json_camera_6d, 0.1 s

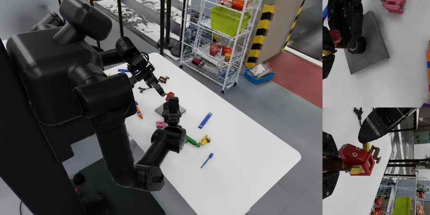R 52 -22 1273, 0 -48 88, 100 1 1, 22. L 12 -73 1240, 47 49 73, -37 -64 67, 8. Camera 924, 1 -73 -69
{"right": {"position": [0.052, -0.022, 1.273], "rotation": [0.016, -0.877, -0.480, 1.000, 0.013, 0.010], "gripper": 0.022}, "left": {"position": [0.012, -0.073, 1.240], "rotation": [-0.797, 0.593, 0.118, -0.375, -0.638, 0.673], "gripper": 0.008}}

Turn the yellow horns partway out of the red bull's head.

{"right": {"position": [0.054, -0.020, 1.274], "rotation": [0.018, -0.881, -0.473, 1.000, 0.018, 0.005], "gripper": 0.000}, "left": {"position": [0.005, -0.071, 1.240], "rotation": [-0.745, 0.664, 0.066, -0.481, -0.604, 0.636], "gripper": 0.000}}
